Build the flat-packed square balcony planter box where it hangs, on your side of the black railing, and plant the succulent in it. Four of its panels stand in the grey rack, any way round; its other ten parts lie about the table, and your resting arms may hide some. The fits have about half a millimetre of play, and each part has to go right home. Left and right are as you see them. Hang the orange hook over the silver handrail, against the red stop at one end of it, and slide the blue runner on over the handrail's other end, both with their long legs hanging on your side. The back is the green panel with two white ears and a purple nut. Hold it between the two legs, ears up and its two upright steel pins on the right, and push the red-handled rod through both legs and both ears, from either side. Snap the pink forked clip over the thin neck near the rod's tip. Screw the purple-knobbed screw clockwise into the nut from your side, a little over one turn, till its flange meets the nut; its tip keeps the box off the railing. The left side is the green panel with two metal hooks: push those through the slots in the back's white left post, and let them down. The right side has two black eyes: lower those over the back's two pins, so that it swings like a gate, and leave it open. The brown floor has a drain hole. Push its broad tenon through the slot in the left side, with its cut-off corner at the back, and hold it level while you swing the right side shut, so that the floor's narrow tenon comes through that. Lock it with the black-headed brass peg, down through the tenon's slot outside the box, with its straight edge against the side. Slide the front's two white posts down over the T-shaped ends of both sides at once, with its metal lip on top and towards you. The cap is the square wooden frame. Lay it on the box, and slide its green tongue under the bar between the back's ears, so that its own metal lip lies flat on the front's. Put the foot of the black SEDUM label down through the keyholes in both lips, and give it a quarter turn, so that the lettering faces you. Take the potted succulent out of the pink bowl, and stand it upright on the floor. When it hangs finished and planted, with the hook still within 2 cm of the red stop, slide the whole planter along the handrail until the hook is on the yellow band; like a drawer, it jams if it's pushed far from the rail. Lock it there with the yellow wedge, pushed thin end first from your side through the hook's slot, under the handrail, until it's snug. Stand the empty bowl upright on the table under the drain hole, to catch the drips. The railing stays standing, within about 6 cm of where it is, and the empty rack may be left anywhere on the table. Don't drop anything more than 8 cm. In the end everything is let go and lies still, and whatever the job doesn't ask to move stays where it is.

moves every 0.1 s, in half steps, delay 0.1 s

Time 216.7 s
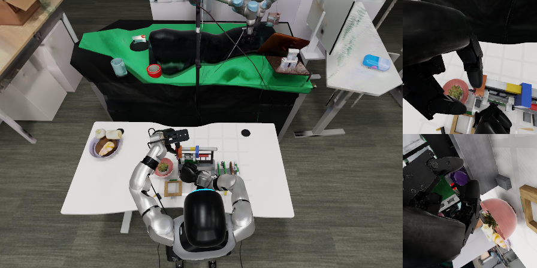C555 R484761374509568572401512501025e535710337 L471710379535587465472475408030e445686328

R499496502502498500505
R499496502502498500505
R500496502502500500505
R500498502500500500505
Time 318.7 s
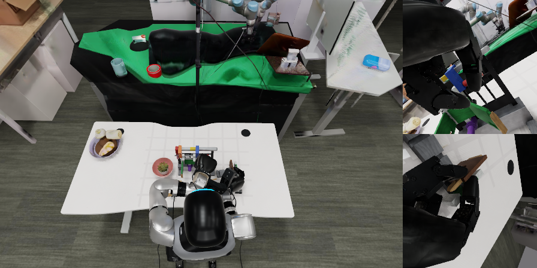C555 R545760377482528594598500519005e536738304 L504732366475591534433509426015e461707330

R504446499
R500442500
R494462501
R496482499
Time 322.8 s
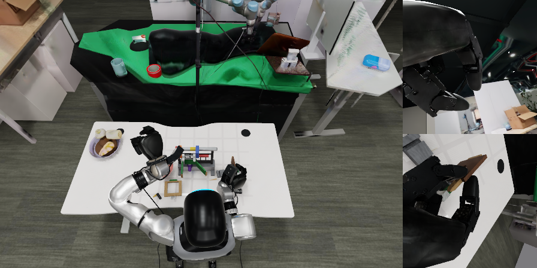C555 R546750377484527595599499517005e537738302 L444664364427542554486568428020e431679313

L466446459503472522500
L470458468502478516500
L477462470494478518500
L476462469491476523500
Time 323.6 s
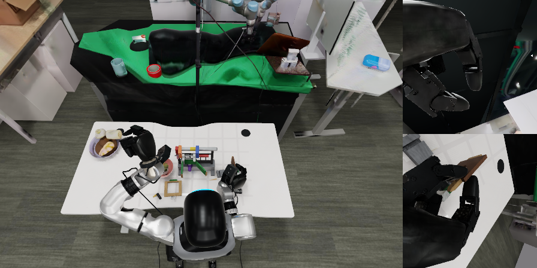C555 R546750377483527595598499517005e537738302 L437648351406518530487561422020e429672304

R499460523533480492499 L498490490466486529500
R494458520535476492499 L503496495463490527500
R488454517533474490499 L509504504461494527500
R487452513532474488499 L512512509461498526500
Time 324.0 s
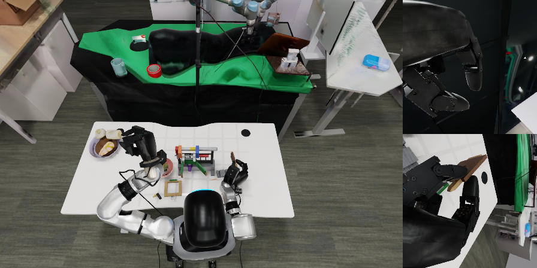C555 R546744381472510596596492528005e541738302 L438644349402504521483544412020e428670300

R484452512530472487499 L516520515461502526500
R482450512530472487499 L519524518460506524500
R480448511528472487499 L522530524460508522500
R478444511530472487499 L525536527462510521500
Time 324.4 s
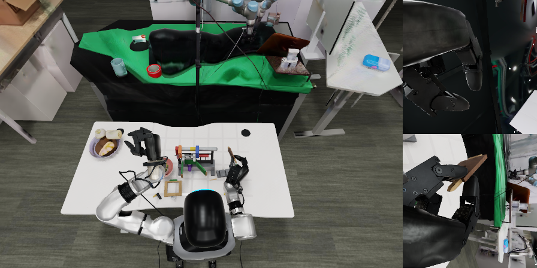C555 R543737383456496590588480542005e544737303 L442646351403492525474520405020e429669300

R477444507529472485499 L527542529461514519500
R477444505529472483499 L529544528463516519500
R476446502527472482499 L533546527463518517500
R474444502527472482499 L535548527463518517500
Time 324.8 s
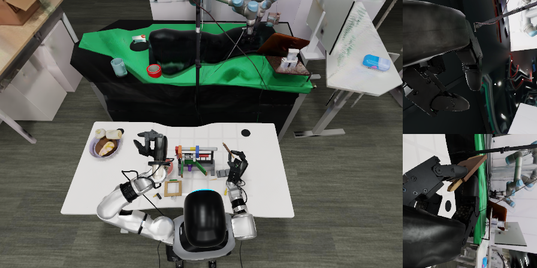C555 R539728384440487579577465553005e548736305 L448653355408486536464496407020e429669301

R473446498527472482499 L535552525462518515500
R470448497526472480499 L534556523462520515500
R470452495524472480499 L536558521464520512500
R470452493524474478499 L537560518464522512500
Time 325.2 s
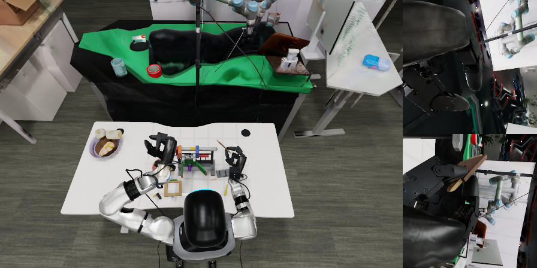C555 R533718384423484561559447561005e551734309 L456662360416486553452471417020e430668304

R471456490524474478499 L537562516464522512500
R470458486524474478499 L536566514461522511500e505512523
R468460485521474477499 L537568510461522511500e506512525
R468464485521474477499 L538562506465522508500
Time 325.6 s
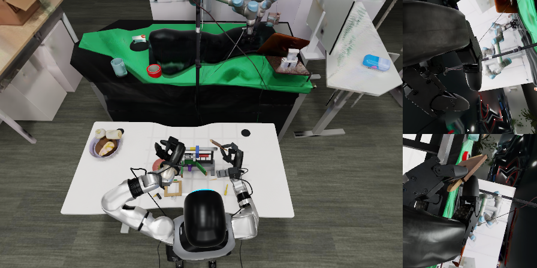C555 R527713382412488547542434562005e554732311 L463672362426492566445452432020e431669307

R467466483521474477499 L537556500467522508500
R469468481521474477499 L539564499465524508500
R471476480519476475499 L537568493463524509500
R468478479519476475499 L537568489463524509500
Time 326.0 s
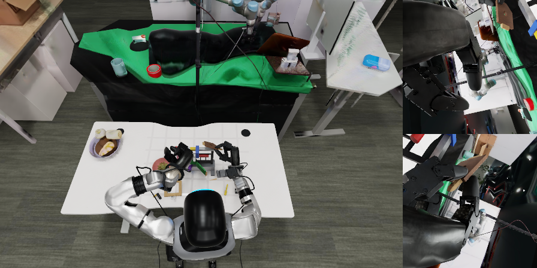C555 R520708379404498529520422560005e556730315 L471682362438501578439437452020e433670311

R468480477519476475499 L537566483463524509500
R470482476518476473499 L537566481463524509500
R469486474518476473499 L536566479463524507500
R469490474518476473499e500488516 L534566478463524507500
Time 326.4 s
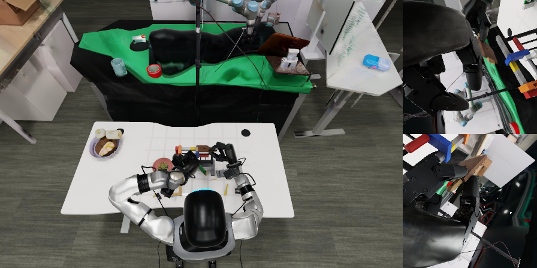C555 R512706374402513513496416554005e558727317 L479692359451514586436427476020e435671314

R469496472516476474499 L531564472463524507500
R471496474516476474499 L529560467463524507500e508518519
R473502471515476474499 L528558461462524505500e509520521
R475504471515476474499 L532554460464526504500
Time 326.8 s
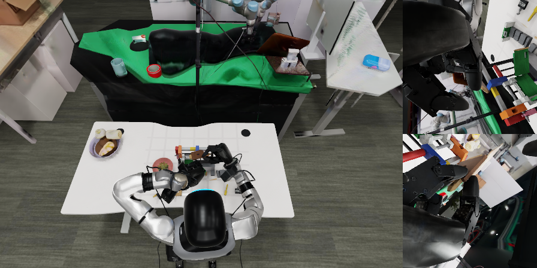C555 R504708368406533495468415542005e558725320 L486704353467532589439421506020e437673318

R486500483509486486499 L519532475476516502500
R489500486509488486499 L515530476478514503500
R489500486507488488499 L513532476476510503500
R489500486509488486499 L515536476476512503500
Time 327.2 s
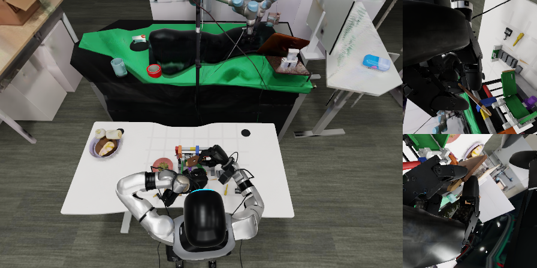C555 R501710364411543487455418536005e558724321 L490708349476541588441422521020e438675320

R494496493506492492499 L509528484480508503500
R497496495507494494499 L502516491486502501500
R497494495505496495499 L497508497492498500500
R499496496505496495499 L497508497494496499500
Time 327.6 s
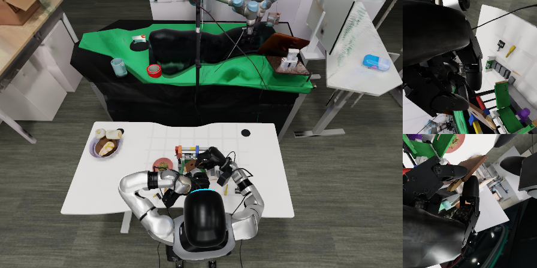C555 R498712360416550481446421530005e558723322 L492711346481547586444423530020e439676322

R500492498505496495499 L495506497494496499500
R500494500505496497499 L495506497494496499500
R500492500505498497499 L495506497494496499500
R498492500505498497499 L498506499
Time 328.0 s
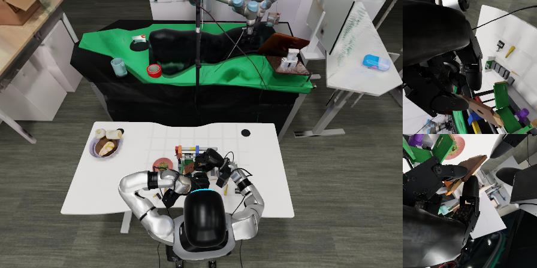C555 R496714358420555477441424527005e558723323 L492712346481548586444423530020e439676322

R501488506
R504486509
R507484511503504505499
R507484513503504505499
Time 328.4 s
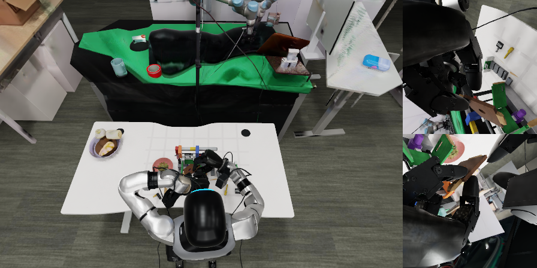C555 R496715357422557476438426525005e558722323 L491712346480550584443424531020e439676322

R507484513503504505499
R507484513503504505499
R505484511503504503499
R504488507
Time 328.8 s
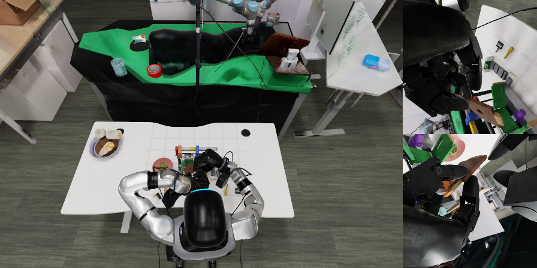C555 R496714357421557477438425524005e558722323 L491712346480550584443424531020e439676322

R501494506
R500496502
hold
hold
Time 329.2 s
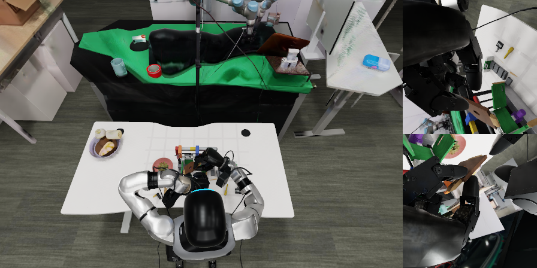C555 R496713358421557478439424524005e558722323 L491712346480550584443424531020e439676322

hold
L496506511502500501500
L495510522
L492514528
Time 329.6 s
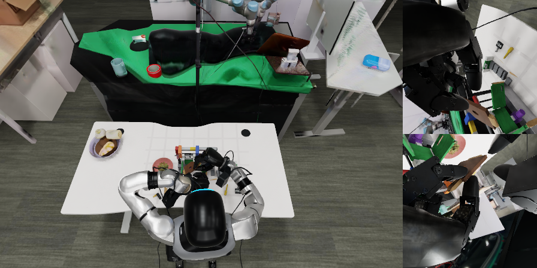C555 R496713358421557478439424524005e558722323 L491713347479550584443424531020e439677322

L492512527
L494508520
L495506515505502503500
L497506515
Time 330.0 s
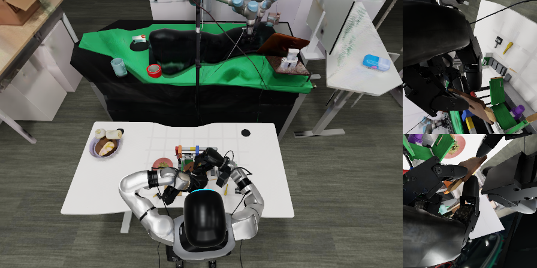C555 R496713358421557478439424524005e558722323 L490715351479549584443424531020e439678322

L497506513
L497504515
L497504515
L497504513
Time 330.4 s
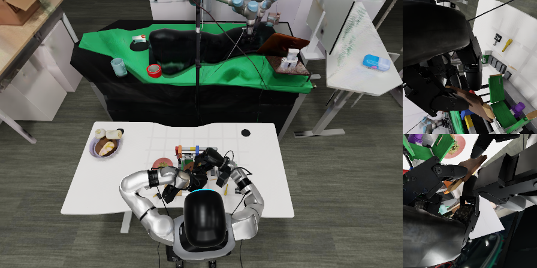C555 R496713358421557478439424524005e558722323 L489717353479549585444423530020e439679323

L498502509
hold
hold
hold
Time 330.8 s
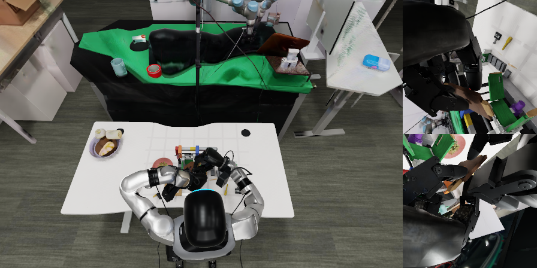C555 R496713358421557478439424524005e558722323 L489717354479549585444423530020e439680323

hold
L500498500500502500479
L500498500500502500479
L500498500500502500488
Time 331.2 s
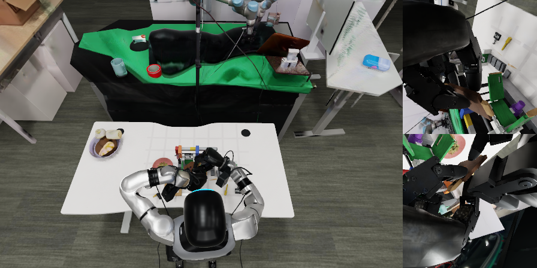C555 R496713358421557478439425524005e558722323 L489717354479548585444423530005e439680323

hold
hold
hold
hold
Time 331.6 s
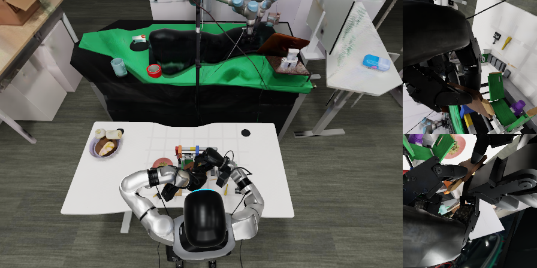C555 R496713358421557478439425524005e558722323 L489717354479548585444423530005e439680323

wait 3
R500500500500500500521
R500500500498500500521
R500500500498500500514
R500502500500500500511
R500502500500500500508
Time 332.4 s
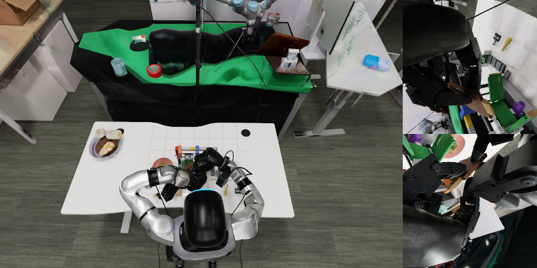C555 R496713358420556478440424525013e558722323 L489717354480549585444423531005e439680323

R500502500500500500507
R500502500500500500506
R500502500500500500506
R513496503500500498505
R524486507500500498505
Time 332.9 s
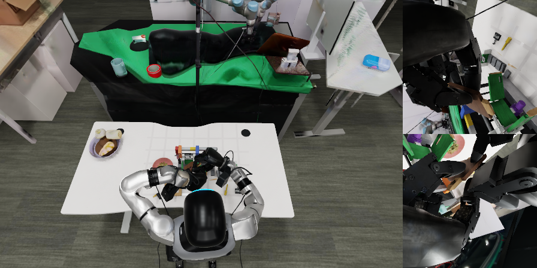C555 R497713358420556478440424525015e559721323 L489717354480548585444423531005e439680323

R542472511500500500505
R553462514500500502505
R537472510500500502505
R517484504500500502505
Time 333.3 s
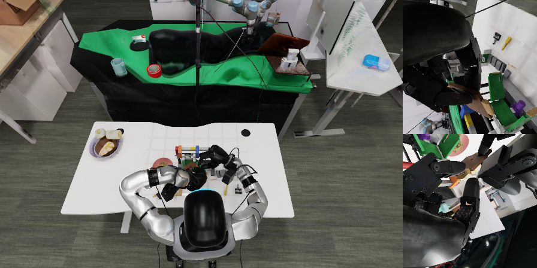C555 R503709360421557478439425524015e561719324 L489717354480548585444423531005e439680323

R504494501500500502505
R504496501500500500505
R504498501500500500505
R502498501500500500505
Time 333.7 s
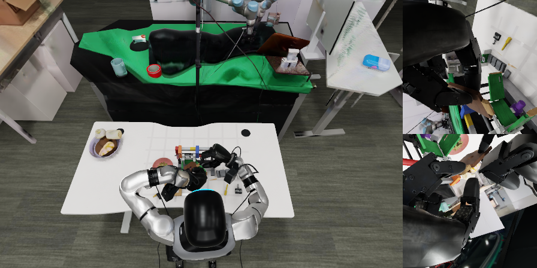C555 R504708360421557478439424524016e562719324 L489717354480548585444423531005e439680323

R502498501500500500505
R502498501500500500505
R500500500500500500505
R500500500500500500505
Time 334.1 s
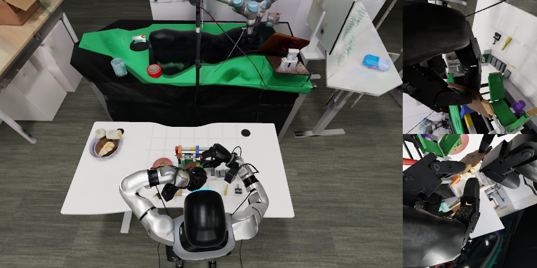C555 R504708360421557478439424524016e562718324 L489717354480548585444423531005e439680323

R500500500500500500505
R491482498495500489505
R483466496493498477505
R456468498489496470505 L500502484509506510500
R437486502486496468505 L500504465517514521500
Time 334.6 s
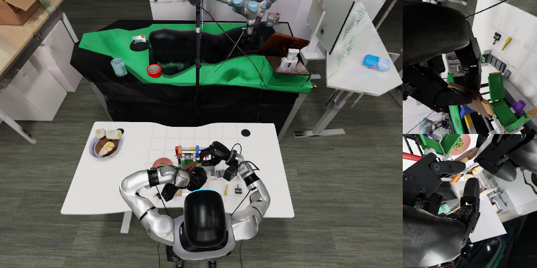C555 R502703360426563477433430525016e562715326 L489717354479547586445422530005e439680323

R427508513485498473505 L501512461520518526500
R424524518488498474505 L499520467518518527500
R441530520491500478505 L495518481515512521500
R447534520494502481505 L493530489518512523500
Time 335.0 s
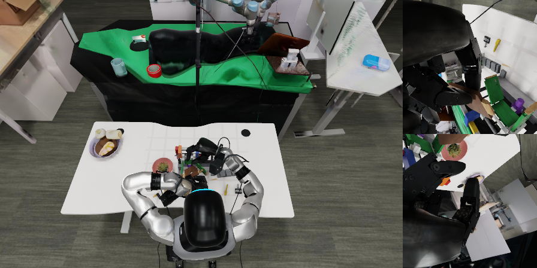C555 R489702362436571470423442526016e555710333 L490719348483535592458413526005e441680324

R445534521494502483505 L493542496520516526500
R460526515497502486505 L493560504523520530500
R484518512500504492505 L489568515526520531500
R499510506501502496505 L489574525525518529500
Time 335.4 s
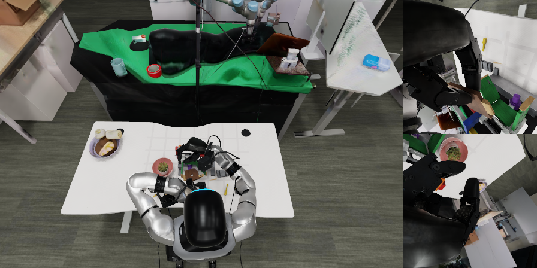C555 R481706365442574467419449528016e548709336 L490726347489522597473405518005e444685327

R499504502501502498505 L488574536525516529500
R498504500501500498505 L489562531520512524500
R498502499501500498505 L489562533517512521500e511540502
R498502500501500498505 L488566536517512519500
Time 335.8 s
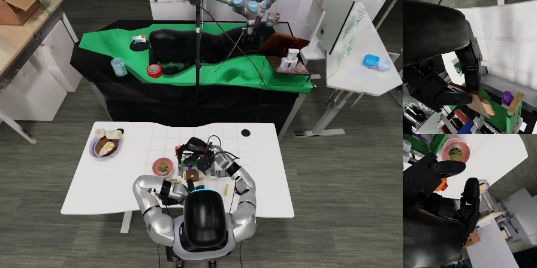C555 R481706365442575468418450529016e548709336 L489738352495508600488401508005e447694329

R498500500502500500505 L489562533514512517500
R498500500502500500505 L491554531512510516500
R500500500500500500505 L490544527507506513500
R500498500500500500505 L487538525506504509500
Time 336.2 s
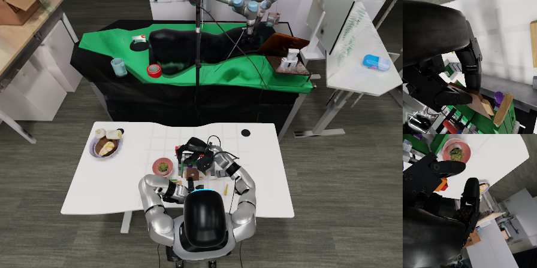C555 R481707365443576468418450528016e548709336 L489749359501499600498400499005e453696331

R500498500500500500505 L486530520504504507500
R500500500500500500505 L490518519503504505500
R500500500500500500505 L490510519
R500500500500500500505 L494504518
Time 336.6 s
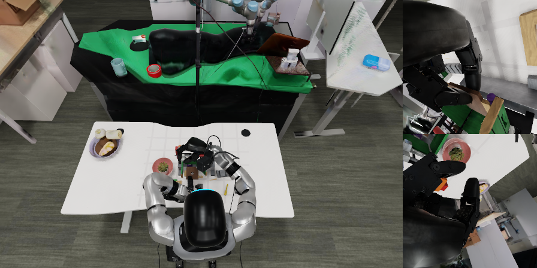C555 R481707365443576468418450528016e548709336 L488752362503498600500400498005e457695333

R500500500500500500505 L493502516e522482507
R500500500500500500505 L495502515e525482509
R500500500500500500505 L491506514
R500500500500500500505 L488506511
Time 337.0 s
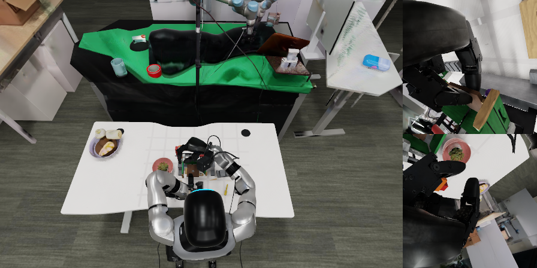C555 R481707365443576468418450528016e548709336 L488752365503497600500400497005e460693334

R500500500500500500505 L491504506
R500500500500500500505 L494502501e511494504
R500500500500500500505 L494502501e511494504
R500500500500500500505 L494504499
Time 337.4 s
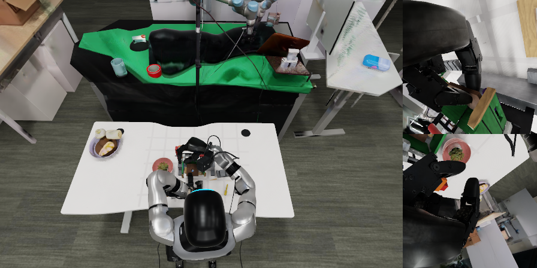C555 R481707365443576468418450528016e548709336 L488752366503498600500400498005e461692334

R500500500500500500505 L494504499
R500500500500500500505 L494502499
R500500500500500500505 L496502499
R500500500500500500505
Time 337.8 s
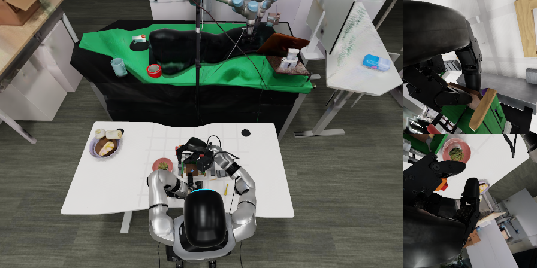C555 R481707365443576468418450528016e548709336 L488753366503498600501400498005e461692334

R500500500500500500505
R500500500500500500505
R500500500500500500505
R500500500500500500505 L497498503
R500500500500500500505 L492494502501500498500
R500500500500500500505 L486496501
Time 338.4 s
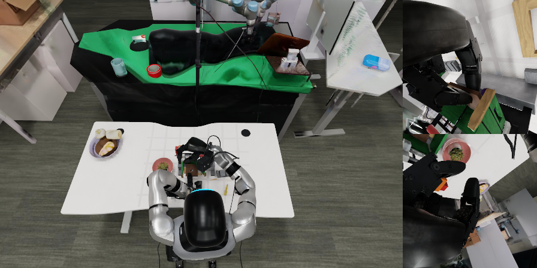C555 R481707365443576468418450528016e548709336 L487753366504497600501400497005e461692334

R500500500500500500505 L484498500
R500500500500500500505 L487500499e504490501
R500500500500500500505 L488500501498498500500e507490503
R500500500500500500505 L484502502
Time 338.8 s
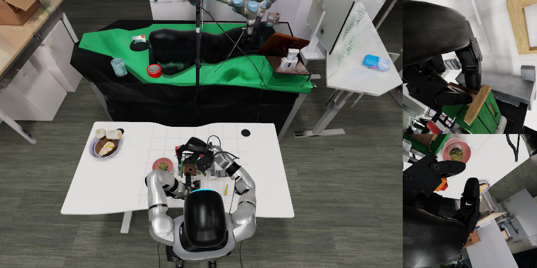C555 R481707365443576468418450528016e548709336 L485752367504496600500400496005e460691334

R500500500500500500505 L485504499
R500500500500500500505 L489502498
R500500500500500500505 L496502499
R500500500500500500505 L500500498
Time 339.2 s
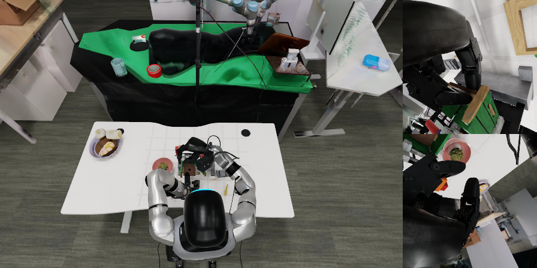C555 R481707365443576468418450528016e548709336 L484752366504497600500400497005e460690334

R500500500500500500505
R500500500500500500505
R500500500500500500505
R500500500500500500505
R500500500500500500505
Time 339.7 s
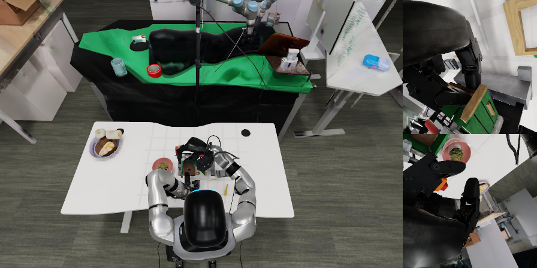C555 R481707365443576468418450528016e548709336 L484752366503497600500400497005e461690334

R500500500500500500505
R527508494496504499540
R557516487493508496540
R574518481490510494540
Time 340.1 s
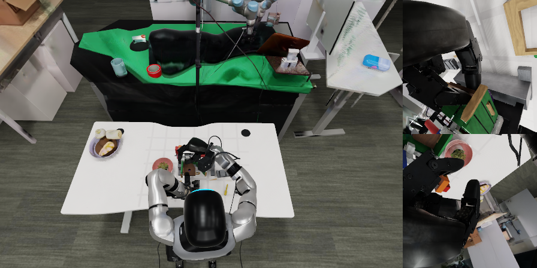C555 R484708365444576469418452530029e550709335 L484752366503497600500400497005e461690334

R550508484493504497530
R548512485491504498522
R557522487489508496515
R573528485488512494511
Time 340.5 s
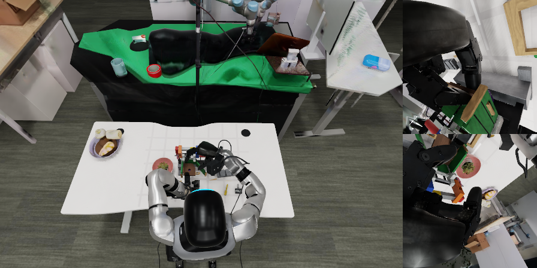C555 R496713362445577467418458538058e560711330 L484752366503497600500400497005e461690334

R546516487491508498508
R543522492491508496507
R550536495488510494506
R563550498486514491505
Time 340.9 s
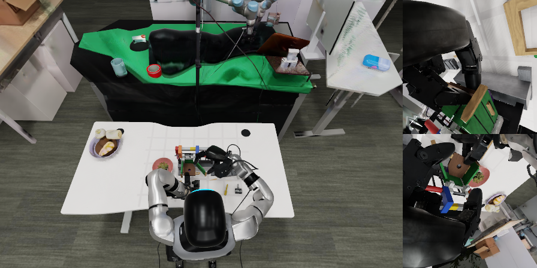C555 R504717361446577466418463544061e566712325 L484752366503497600500400497005e461690334

R543532498489510496505
R534540506488512494505
R531556511486514493505
R539574516483518490505
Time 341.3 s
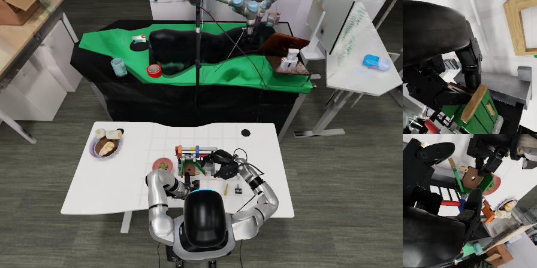C555 R511725361447577464420470552061e569713321 L484752366503497600500400497005e461690334

R527556512488512491505
R515558513488512491505
R506568519488512491505
R505574523488514491505
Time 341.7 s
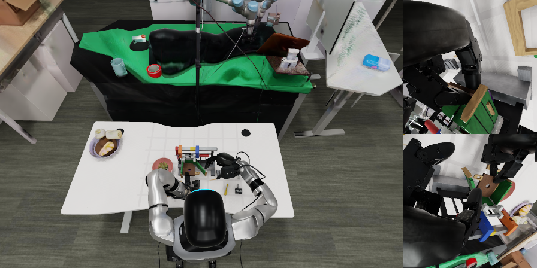C555 R514736364448576461424479561061e568716320 L484752366503497600500400497005e461690334

R497564515489512490505
R487552507492510492505
R488534501494506493505
R487520495497504495505
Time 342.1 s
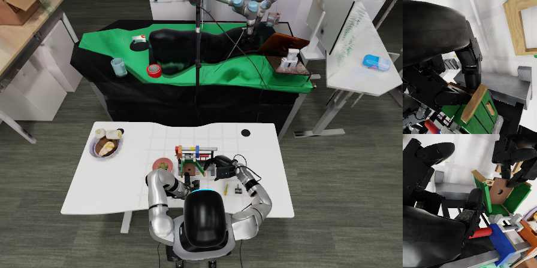C555 R512745366449576460427485566061e564719321 L484752366503497600500400497005e461690334

R481510490499502496505
R478504487500500498505
R480506486500500500505
R483508490498500500505
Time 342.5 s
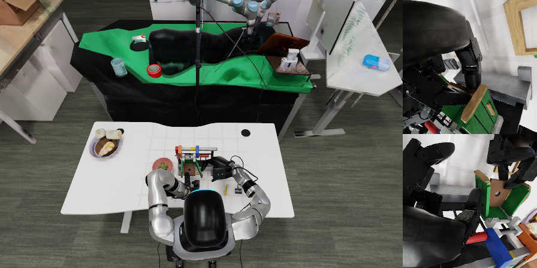C555 R509745365449576461427486567061e563720322 L484752366503497600500400497005e461690334

R482508492498500499505
R483508490498498499505
R484506491500498498505
R484504493500498500505
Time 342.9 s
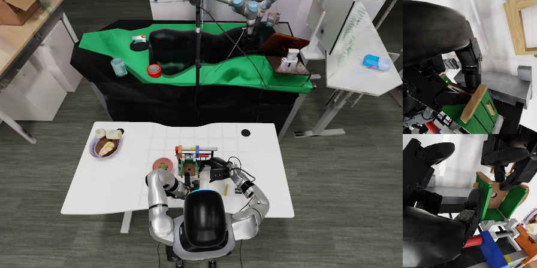C555 R506746364449576460428487568061e562721322 L484752366503497600500400497005e461690334

R487504495500498500505
R493504497502498500505
R497502497501500498505
R500502498500500498505
